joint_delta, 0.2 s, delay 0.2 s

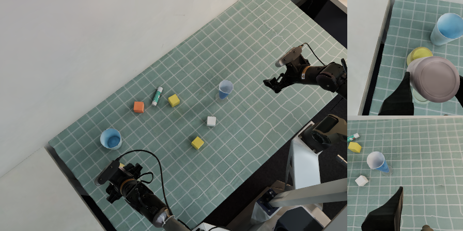R joints 1 55 -43 1 46 0, 254 -286 198, 55 1 -83, 0 -100 0, 100. L joints 10 79 -51 2 33 -3, 340 355 146, 50 9 -86, 17 -99 0, 63. Camera 150 282 1161, 22 -19 -96, -65 -76 0

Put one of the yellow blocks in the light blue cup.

R500500500500500500501 L500501498500502500519
